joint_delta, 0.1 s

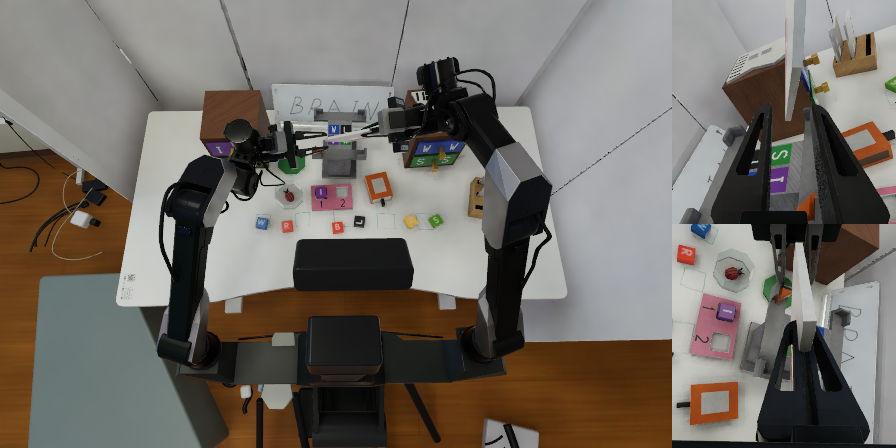R joints 19 121 -117 43 47 -75, 420 -65 303, 14 84 -52, 90 11 42, 5. L joints -17 139 -73 -77 -68 21, 445 35 226, 9 -99 6, -90 -10 -42, 28. Camera -10 8 983, 32 0 -95, -2 -100 0

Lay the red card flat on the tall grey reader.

R500500499500500500495 L491501497518514513500
